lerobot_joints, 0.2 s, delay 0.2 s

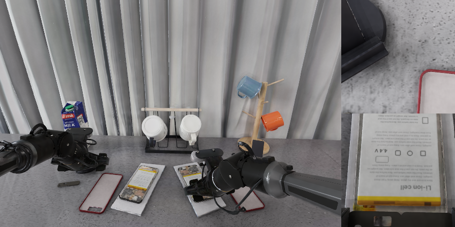R joints 25 109 -79 -9 31 15, 449 -110 47, 56 16 -81, 28 -96 1, 66. L joints -7 115 -92 4 36 -7, 527 258 71, 62 0 -79, 0 -100 0, 88. Camera 5 -8 476, 92 0 -39, 0 -100 0
{"right_j1.pos": 25.2, "right_j2.pos": 108.9, "right_j3.pos": -78.6, "right_j4.pos": -8.7, "right_j5.pos": 30.6, "right_j6.pos": 14.9, "right_grip.pos": 66, "left_j1.pos": -6.7, "left_j2.pos": 114.7, "left_j3.pos": -92.4, "left_j4.pos": 3.9, "left_j5.pos": 35.6, "left_j6.pos": -7.2, "left_grip.pos": 88}

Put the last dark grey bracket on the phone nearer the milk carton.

{"right_j1.pos": 25.1, "right_j2.pos": 109.8, "right_j3.pos": -78.0, "right_j4.pos": -8.6, "right_j5.pos": 29.7, "right_j6.pos": 14.6, "right_grip.pos": 62, "left_j1.pos": -1.3, "left_j2.pos": 112.9, "left_j3.pos": -84.6, "left_j4.pos": 6.3, "left_j5.pos": 28.1, "left_j6.pos": -9.5, "left_grip.pos": 89}
